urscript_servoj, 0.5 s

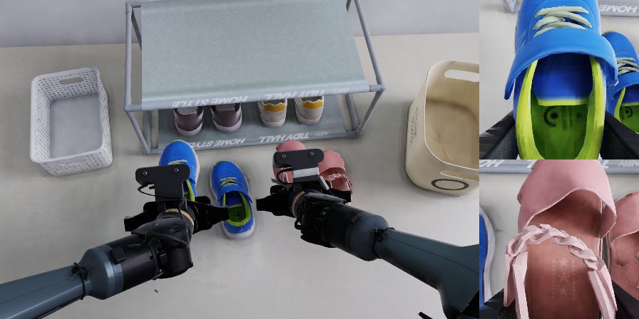R joints 49 99 -48 -44 26 79, 300 -97 91, 50 4 -86, 9 -100 1, 55. L joints -59 84 -48 39 48 -88, 253 112 140, 53 6 -85, 12 -99 0, 56. Camera 9 8 855, 43 0 -90, 0 -100 0
servoj([0.8570, 1.7325, -0.8303, -0.7678, 0.4621, 1.3720]) # right
rq_move(113) # right
servoj([-1.0326, 1.4596, -0.8451, 0.6885, 0.8438, -1.5319]) # left
rq_move(111) # left

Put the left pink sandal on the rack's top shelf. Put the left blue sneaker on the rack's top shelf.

servoj([0.8770, 1.5335, -1.0958, -0.5390, 0.7948, 1.0387]) # right
rq_move(214) # right
servoj([-0.8806, 1.4636, -1.2767, 0.5508, 1.0787, -1.0903]) # left
rq_move(216) # left
